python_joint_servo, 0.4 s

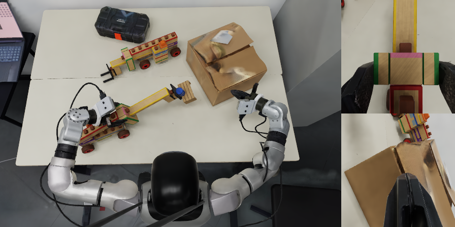R joints -53 -65 31 54 25 -53 58, 384 -237 177, 60 70 -39, 63 -10 77, 0. L joints -64 96 -50 3 -64 19 -64, 304 188 197, 30 -74 -61, -93 -37 0, 63. Camera 14 3 1034, 32 0 -95, -2 -100 -1
right.servo_j([-0.926, -1.137, 0.546, 0.946, 0.428, -0.929, 1.008])
right.gripper.move(0.000)
left.servo_j([-1.123, 1.671, -0.874, 0.050, -1.117, 0.329, -1.126])
left.gripper.move(0.063)

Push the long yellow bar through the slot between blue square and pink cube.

left.servo_j([-1.196, 1.570, -0.924, -0.019, -0.973, 0.523, -1.038])
left.gripper.move(0.023)
